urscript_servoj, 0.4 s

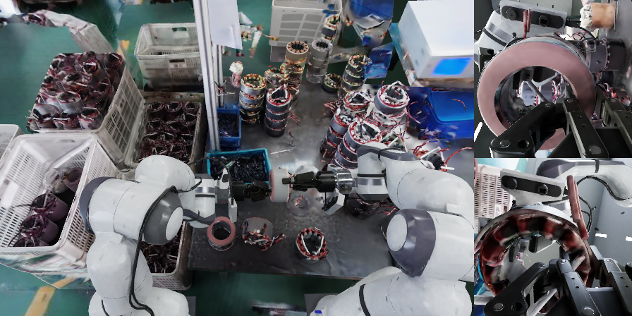R joints 28 -6 -42 -150 76 86 -67, 381 -126 313, 0 100 -1, -18 1 98, 28. L joints -8 14 -13 -141 -107 102 66, 398 -100 223, -1 -100 0, 0 0 -100, 24. Camera -99 47 1163, 57 -1 -82, -2 -100 -1
servoj([0.4909, -0.1075, -0.7354, -2.6149, 1.3193, 1.4944, -1.1629]) # right
rq_move(174) # right
servoj([-0.1371, 0.2491, -0.2229, -2.4691, -1.8721, 1.7734, 1.1586]) # left
rq_move(185) # left

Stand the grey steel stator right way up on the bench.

servoj([0.5099, -0.0971, -0.7481, -2.6143, 1.3408, 1.4921, -1.1752]) # right
rq_move(254) # right
servoj([-0.1364, 0.2524, -0.2236, -2.4668, -1.8699, 1.7741, 1.1609]) # left
rq_move(255) # left
